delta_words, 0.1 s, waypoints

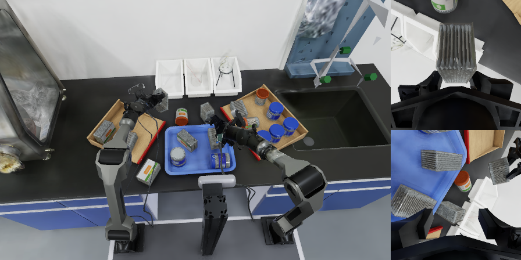R 69 851 572, -49 63 60, -52 -76 38, 72. L -197 857 760, 28 50 82, -86 50 -1, 45. Camera 1032, -1 83 55, 100 1 0

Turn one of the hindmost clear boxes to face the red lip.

R left 28 up 24 away 18 tipaway 5 cw 7 tipleft 11 close 1 L right 33 up 21 near 12 tipaway 2 ccw 8 tipright 9 close 17
